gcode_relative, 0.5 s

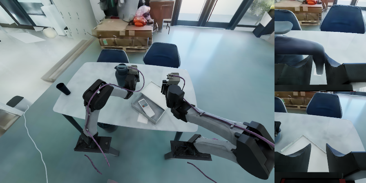R 347 -161 218, 99 -1 -10, 0 -100 2, 38. L 524 62 135, 100 -7 -1, -7 -100 4, 28. Camera -97 -16 744, 58 7 -81, 6 -100 -4

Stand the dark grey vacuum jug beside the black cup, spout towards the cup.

T1 G91 G1 X0.0 Y0.0 Z0.0 A0.0 B0.0 C0.0 S37.8
T2 G91 G1 X-0.6 Y-1.7 Z6.3 A-0.3 B0.0 C-0.3 S0.0
